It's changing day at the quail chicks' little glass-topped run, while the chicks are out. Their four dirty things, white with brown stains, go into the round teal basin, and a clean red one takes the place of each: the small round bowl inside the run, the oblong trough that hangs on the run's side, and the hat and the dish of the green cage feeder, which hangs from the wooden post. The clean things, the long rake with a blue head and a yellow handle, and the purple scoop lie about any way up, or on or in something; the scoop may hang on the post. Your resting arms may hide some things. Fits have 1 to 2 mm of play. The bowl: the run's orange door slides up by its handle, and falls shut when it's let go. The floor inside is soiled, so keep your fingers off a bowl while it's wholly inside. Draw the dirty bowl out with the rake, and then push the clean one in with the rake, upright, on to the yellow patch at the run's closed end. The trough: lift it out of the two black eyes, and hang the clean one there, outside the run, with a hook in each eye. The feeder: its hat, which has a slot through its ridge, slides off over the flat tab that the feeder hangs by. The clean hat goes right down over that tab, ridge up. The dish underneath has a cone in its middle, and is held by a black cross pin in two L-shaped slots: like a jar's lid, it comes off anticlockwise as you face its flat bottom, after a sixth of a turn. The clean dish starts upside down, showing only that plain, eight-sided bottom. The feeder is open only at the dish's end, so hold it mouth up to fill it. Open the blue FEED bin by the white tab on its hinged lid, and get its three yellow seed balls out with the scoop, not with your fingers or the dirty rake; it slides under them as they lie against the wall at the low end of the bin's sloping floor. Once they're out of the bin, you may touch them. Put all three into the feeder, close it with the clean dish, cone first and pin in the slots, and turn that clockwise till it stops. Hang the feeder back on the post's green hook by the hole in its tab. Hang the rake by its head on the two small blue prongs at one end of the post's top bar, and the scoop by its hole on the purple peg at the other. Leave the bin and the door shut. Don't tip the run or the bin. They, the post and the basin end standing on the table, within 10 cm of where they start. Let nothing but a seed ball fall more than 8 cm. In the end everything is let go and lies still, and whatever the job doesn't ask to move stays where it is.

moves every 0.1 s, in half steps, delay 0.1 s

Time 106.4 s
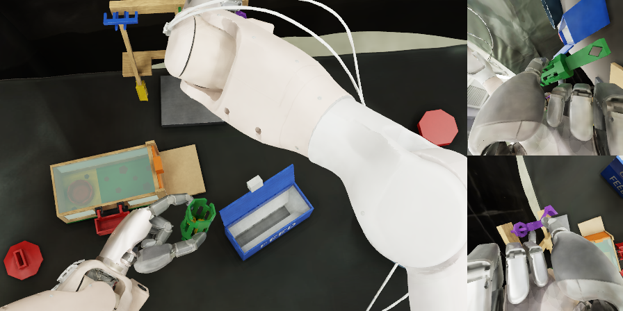C571 R506696367555577532550500414028e554630282 L491728298594528518476521595041e400667231

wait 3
R499488490500498502500
R496474480500496506500
R494460471501496510500
R491452463501496514500
R499480462495504514500
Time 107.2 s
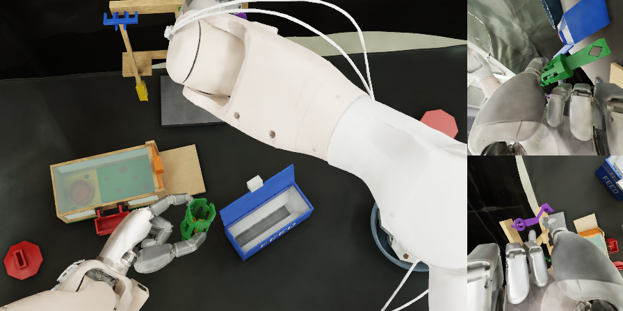C571 R503688361548581534553504415028e561627281 L491728298594528518476521595041e400667231

R505512464491510513500e540512507
R510552453480516521493e547534514
R517580439474524526493
R517592433470528526491
R518596429468528528494
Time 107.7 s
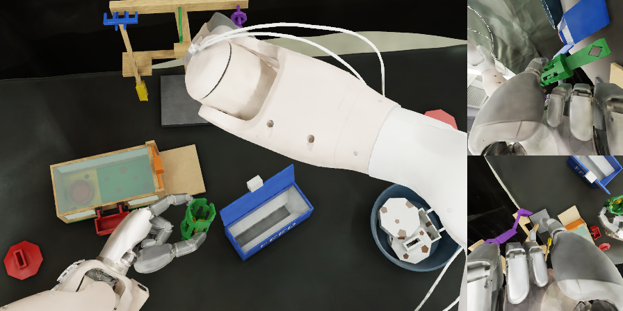C571 R506703346533594509536496407019e573632283 L491728298594528518476521595041e400667231

R518598427470528530492
R520598429468528530494
R517588437472524526500e534526497
R514580445476522522500e524514496
R509564469485514513500
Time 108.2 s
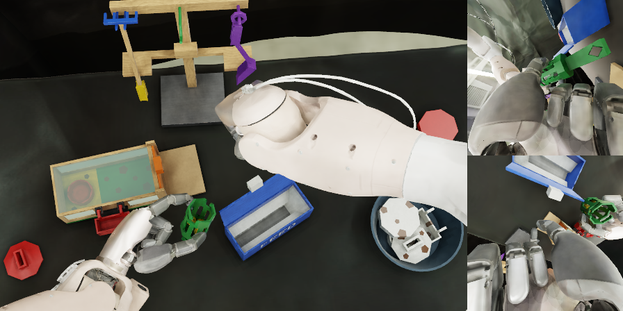C571 R510727328506597477516477404009e585642283 L491728298594528518476521595041e400667231

R505558484494506506500
R512530479
R520506470e512472495
R527490462e519454491
R530478454
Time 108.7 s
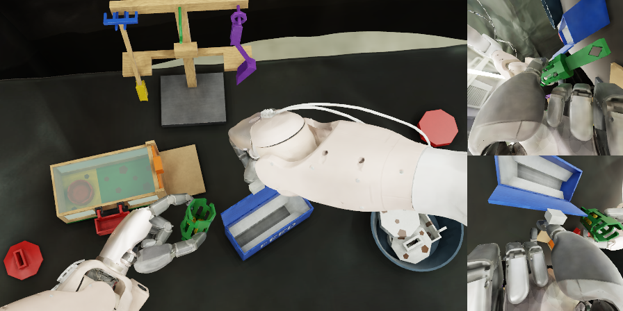C571 R513734322503597474514474404009e588643282 L491728298594528518476521595041e400667231

R530482450
R528486446
R528494446e515456485
R526502446e503450486
R524510446
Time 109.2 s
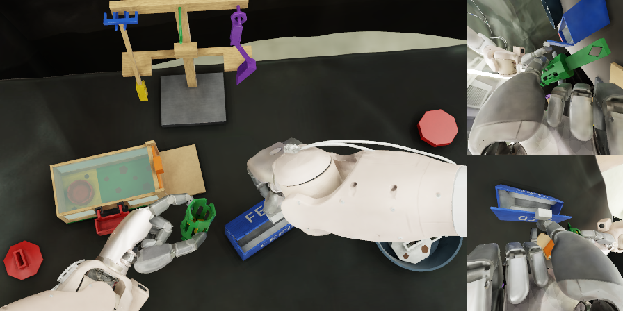C571 R521731307503597474514474404009e595634278 L491728298594528518476521595041e400667231

R524518446
R520520455e488474497
R515522465e482478501
R512518475
R509516483
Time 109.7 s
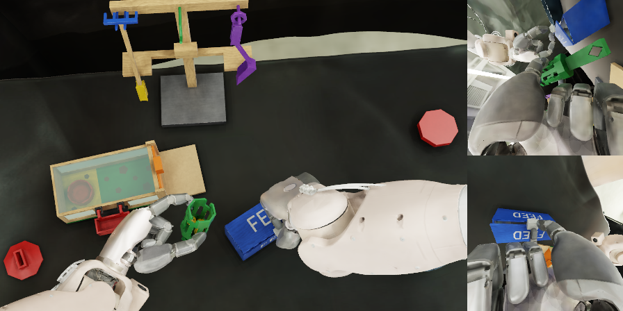C571 R526736295503597475514474404009e595628276 L491728298594528518476521595041e400667231

R505510492e482488503
Re482484503
hold
hold
hold
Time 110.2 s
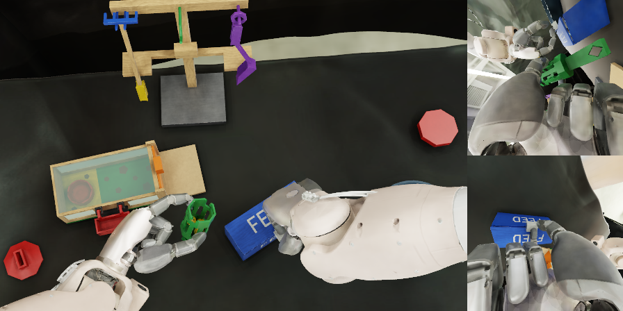C571 R527737293503597475514474404009e592626277 L491728298594528518476521595041e400667231

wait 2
R500502500
R500504500
R500504500e468478503
R500506500e457470505
R500506502
R500504500
Re478486500
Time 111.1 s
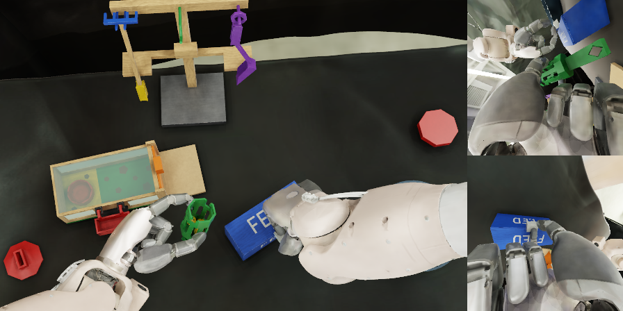C571 R527739293503597475514474404009e587623278 L491728298594528518476521595041e400667231

Re478486500
hold
hold
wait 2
R500484500
R500468500
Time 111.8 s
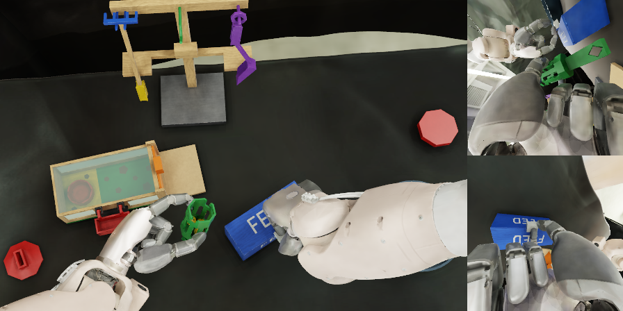C571 R527738293503597475514474404009e585621277 L491728298594528518476521595041e400667231

R506462504e486452479
R513462507502502500500e480444474
R540482529506510498505
R563502545506518498505
R580510555508522501514e513492491
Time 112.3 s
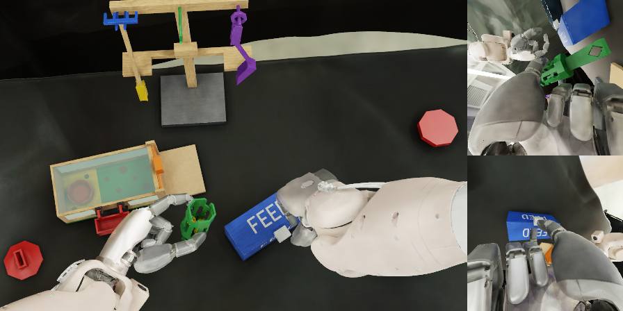C571 R535731299502597477507477403012e586612272 L491728298594528518476521595041e400667231

R591514563508524499512e506494494
R593516566508524497518
R593516564510526499513
R593518564508526499518
R593518564508524499513e514518505
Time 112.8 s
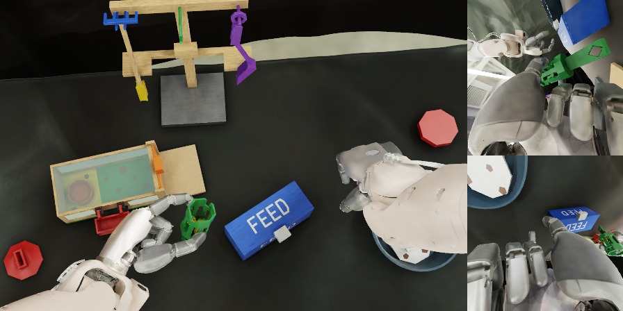C571 R558735315499599485486485402037e592614271 L491728298594528518476521595041e400667231

R593518562508526499518e509520507
R593516564508526499514
R595518562508524499518
R595518562508524499513
R593518562508526499518
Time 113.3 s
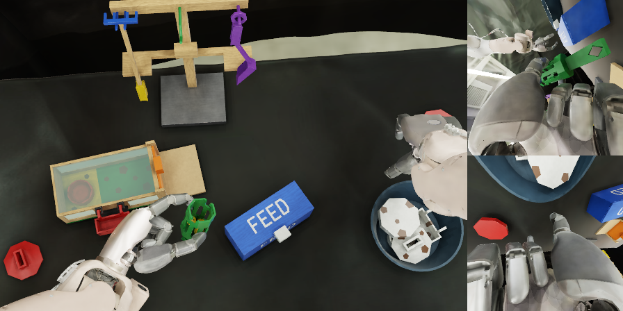C571 R584740333498600493463493407067e597621273 L491728298594528518476521595041e400667231

R594518560508526499513
R580516553506522498514
R569516546506518498510
R546510530504512498507
R527506514502508500500
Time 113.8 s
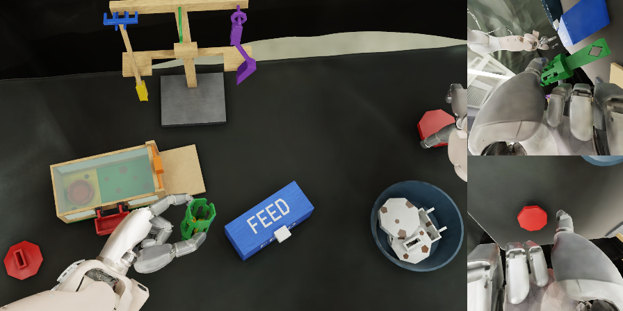C571 R607744348499600501444500417092e601632274 L491728298594528518476521595041e400667231

R513504507
R502502500
hold
hold
R498512500498500498496
R498526500
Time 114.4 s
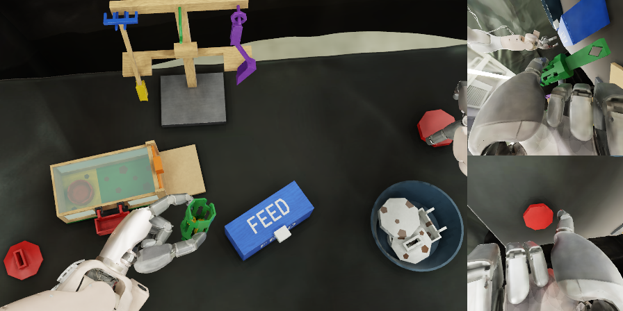C571 R609745349499600501443501418092e602635275 L491728298594528518476521595041e400667231

R498536500
R496542500
R498534500
R500526500
R500512500500502500462
